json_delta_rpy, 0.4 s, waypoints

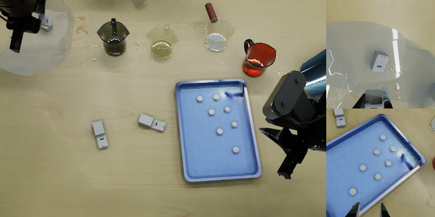R 236 -196 96, 39 57 -73, 82 -57 -1, 20. L 471 231 69, 31 -8 -95, 93 -17 32, 18. Camera 2 12 711, 40 -4 -92, 0 -100 4

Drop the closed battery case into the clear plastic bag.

{"right": {"position": {"x": -0.2, "y": -0.5, "z": 0.4}, "rotation": {"roll": 0.1, "pitch": -0.3, "yaw": 0.3}, "grip": 0.23}, "left": {"position": {"x": -0.3, "y": 0.0, "z": 0.8}, "rotation": {"roll": -0.2, "pitch": 0.2, "yaw": -0.6}, "grip": 0.32}}
